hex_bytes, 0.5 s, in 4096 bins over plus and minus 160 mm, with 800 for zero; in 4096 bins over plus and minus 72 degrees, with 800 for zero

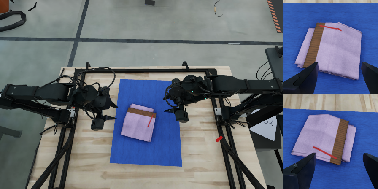R 97 644 260, -73 69 -1, 0 1 100, 56. L -135 657 229, 71 70 -5, -5 -1 -100, 50. Camera 919, -2 90 44, 100 2 0

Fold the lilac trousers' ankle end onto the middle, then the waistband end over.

8008008008008008004B372B82A63483B8267F14C8
